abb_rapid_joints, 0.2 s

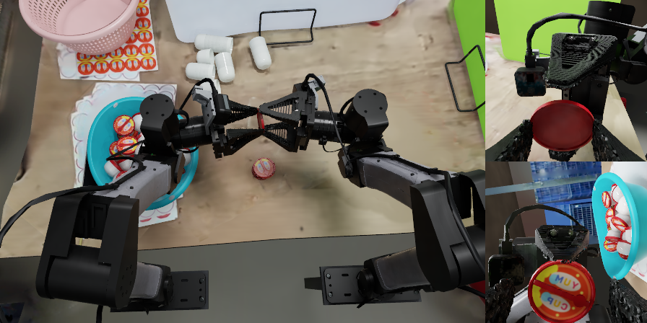R joints 11 93 35 57 -70 95, 311 -6 202, 16 99 -2, -12 0 -99, 74. L joints -9 92 35 51 70 -2, 308 14 203, 16 -99 -3, -98 -16 13, 48. Camera 14 44 815, 33 0 -94, -3 -100 -1
T_ROB_R: MoveAbsJ [11.2,93.3,34.9,56.7,-69.8,95.3], vmax, fine, tool0;
T_ROB_R: g_MoveTo 74.2;
T_ROB_L: MoveAbsJ [-9.5,91.8,34.9,51.1,70.5,-1.6], vmax, fine, tool0;
T_ROB_L: g_MoveTo 48.1;

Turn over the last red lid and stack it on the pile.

T_ROB_R: MoveAbsJ [11.2,93.4,35.1,56.6,-70.3,95.3], vmax, fine, tool0;
T_ROB_R: g_MoveTo 36.9;
T_ROB_L: MoveAbsJ [-9.3,91.8,35.0,51.1,70.8,-1.4], vmax, fine, tool0;
T_ROB_L: g_MoveTo 37.2;
